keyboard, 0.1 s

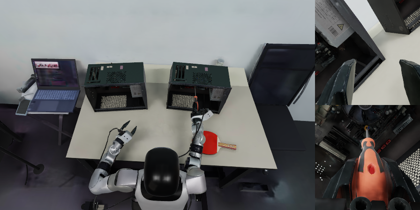R 238 890 621, 7 3 100, 60 79 -6, 22. L -135 923 500, 52 0 86, 70 57 -43, 45. Camera 1047, 1 82 57, 100 -1 0

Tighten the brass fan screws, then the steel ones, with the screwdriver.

R> s1 l1 x22
